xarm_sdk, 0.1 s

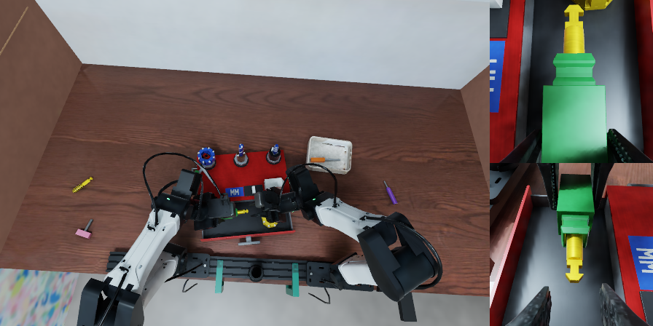R 174 24 92, -15 86 -48, 98 18 3, 31. L 155 127 85, 10 -55 -83, -98 -18 0, 30. Camera -15 52 931, 38 1 -92, 7 -100 1
right.set_servo_cartesian([173.8, 23.9, 91.5, 175.8, -61.1, 104.3])
right.set_gripper_position(272)
left.set_servo_cartesian([155.4, 126.6, 85.0, -179.8, -34.2, -79.9])
left.set_gripper_position(260)

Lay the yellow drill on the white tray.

right.set_servo_cartesian([167.6, 40.9, 85.1, 178.7, -61.0, 101.9])
right.set_gripper_position(263)
left.set_gripper_position(0)
